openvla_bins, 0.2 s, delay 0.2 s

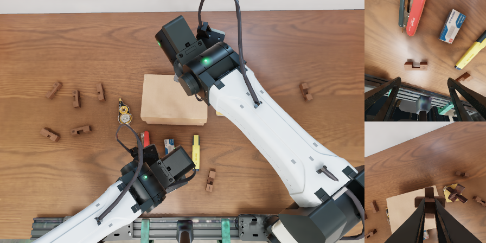R 47 -132 555, 11 -29 95, 95 30 -2, 17. L -57 170 607, 6 24 97, 90 -42 5, 89. Camera 705, -1 -25 -97

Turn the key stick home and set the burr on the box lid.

128 128 128 128 128 128 0 127 129 129 128 127 129 255
